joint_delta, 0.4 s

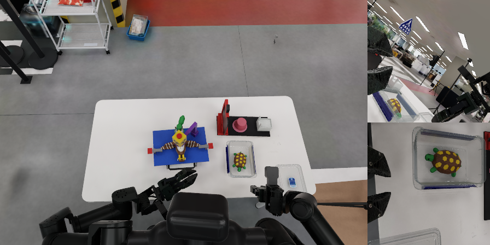R joints 50 -52 -32 -145 -104 52 -57, 248 -328 93, 41 -4 -91, -7 -100 1, 27. L joints -15 63 -66 -124 -25 -12 24, 295 -21 210, 47 -88 8, -48 -33 -81, 18. Camera 1 41 1280, 45 -2 -89, -3 -100 1

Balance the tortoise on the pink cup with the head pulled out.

R275318719612333399453501 L500500500500500500500499
